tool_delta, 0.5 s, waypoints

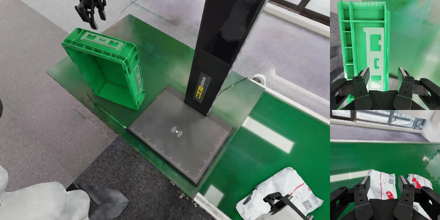R 394 579 -26, 81 50 31, 48 -26 -84, 52. L -254 414 602, 0 100 0, 36 0 93, 52. Camera 878, 0 89 46, 100 0 0

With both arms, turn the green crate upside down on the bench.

R500499499500500500499 L501500501500500500501
